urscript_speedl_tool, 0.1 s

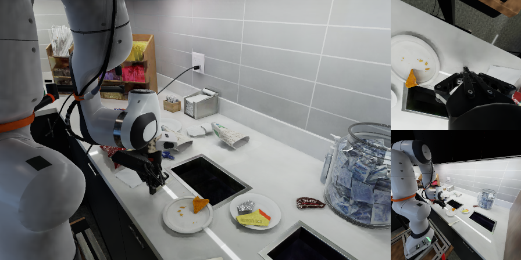R -142 553 670, 0 100 0, -84 0 54, 3. Camera 574, 0 44 90, 100 0 0

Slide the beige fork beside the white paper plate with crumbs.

speedl(in_tool([-0.002, 0.000, -0.003, -0.01, -0.03, 0.01]), a=5)
rq_move(254)
